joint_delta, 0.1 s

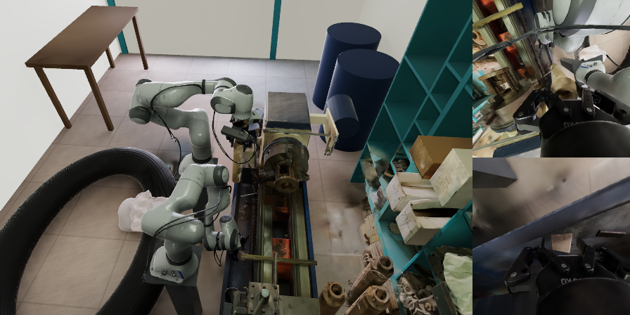R joints 80 84 -20 -125 -12 206 114, 256 -76 12, 24 -11 -96, 43 90 0, 78. L joints 12 -61 -31 -147 -26 86 -74, 224 150 692, -7 2 -100, -94 33 7, 61. Camera 303 -902 1706, -6 69 -72, 100 9 0

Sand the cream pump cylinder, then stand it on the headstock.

R500498499496499502499499 L500500500500500500500460
